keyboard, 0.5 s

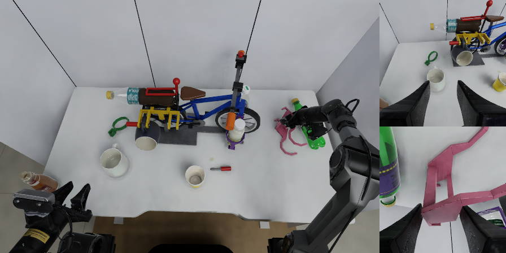R 395 757 461, -25 87 43, -87 0 -50, 55. L -295 558 134, 13 49 86, 99 -1 -14, 40. Camera 850, -1 87 49, 100 1 0

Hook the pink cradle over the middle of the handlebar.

R> r21 x23 L> x1
